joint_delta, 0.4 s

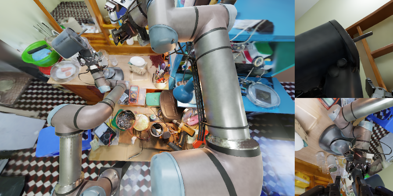R joints 98 -57 38 -99 -51 -26, 737 150 515, 27 68 -68, -75 60 29, 30. L joints 86 -28 61 -252 -65 211, 845 449 389, 73 38 57, 55 -82 -16, 73. Camera 305 -13 790, 41 3 -91, 3 -100 -2

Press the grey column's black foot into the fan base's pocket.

R500500500500500500501 L491438590563527444499
